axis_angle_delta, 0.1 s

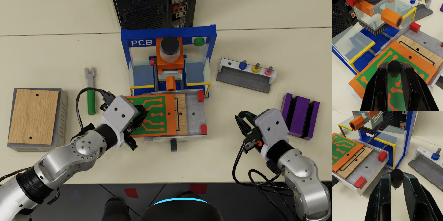R 285 -148 153, 74 53 -41, 58 -82 -1, 14. L 302 66 139, 62 -60 -50, -70 -72 0, 14. Camera 70 13 938, 28 0 -96, 0 -100 0

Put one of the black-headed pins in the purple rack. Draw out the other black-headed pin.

right position: 0.2 -3.7 -0.2; rotation: 0.06 -0.13 -0.99 7.8; gripper: 0.0
left position: 0.3 -3.6 -0.6; rotation: 0.24 0.27 -0.93 3.1; gripper: 0.0
